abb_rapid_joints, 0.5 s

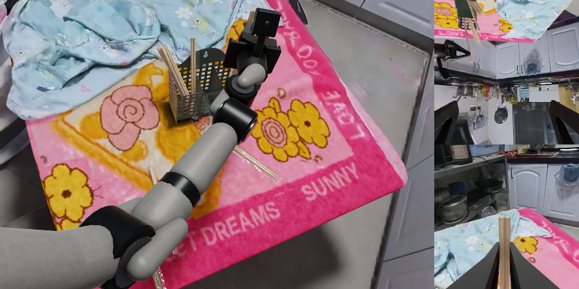R joints -28 1 -25 -65 20 3 -32, 647 108 248, 54 84 -9, 84 -54 -6, 10. L joints 47 72 125 -141 11 -69 -75, 274 258 450, 78 3 -62, -2 100 1, 89. Camera 226 -291 788, 35 32 -88, 84 -52 15
T_ROB_R: MoveAbsJ [-28.0,0.7,-25.1,-65.4,19.8,2.6,-32.5], vmax, fine, tool0;
T_ROB_R: g_MoveTo 9.7;
T_ROB_L: MoveAbsJ [47.5,71.8,124.7,-140.8,11.5,-68.8,-75.2], vmax, fine, tool0;
T_ROB_L: g_MoveTo 89.2;

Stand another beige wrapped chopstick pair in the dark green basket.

T_ROB_R: MoveAbsJ [-25.2,-4.2,-21.3,-53.4,13.4,-7.8,-36.5], vmax, fine, tool0;
T_ROB_R: g_MoveTo 7.8;
T_ROB_L: g_MoveTo 89.1;
